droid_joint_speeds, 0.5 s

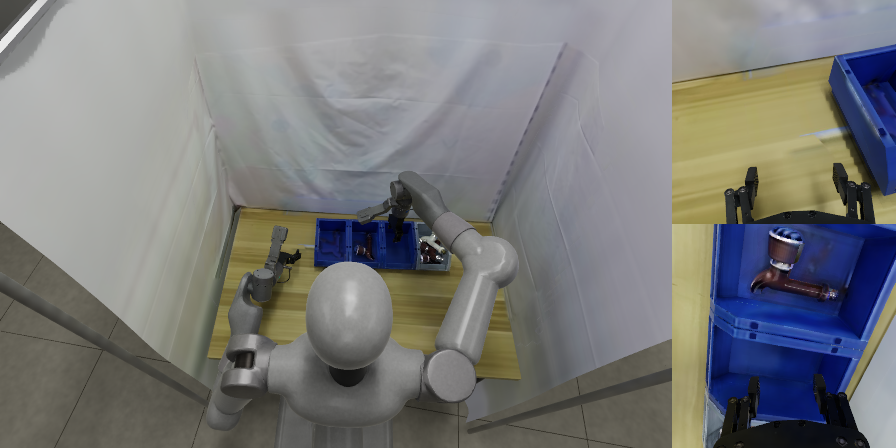R joints 102 22 -118 -59 27 15 75, 544 -156 126, 2 1 -100, 96 28 2, 51. L joints 7 20 4 -126 -29 61 10, 458 218 89, 80 -12 -58, -15 -99 0, 70. Camera -190 33 1282, 55 1 -84, 7 -100 3

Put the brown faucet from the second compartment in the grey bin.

[-0.05, -0.18, -0.04, 0.28, 0.40, 0.09, 0.07, 0.26, 0.00, 0.00, 0.00, 0.00, 0.00, 0.00, 0.00, 0.00]
